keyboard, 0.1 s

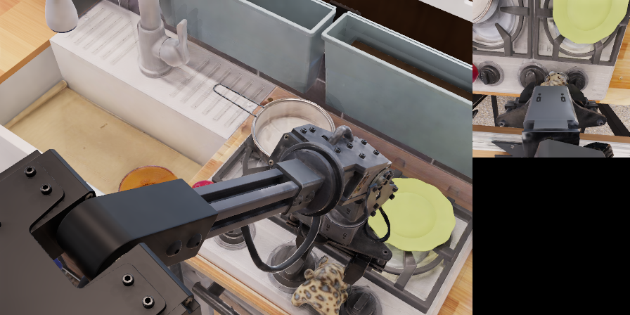R 92 525 261, -1 100 1, 86 2 -51, 43. Camera 587, 0 81 59, 100 0 0

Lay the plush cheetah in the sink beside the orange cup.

> s1 x1
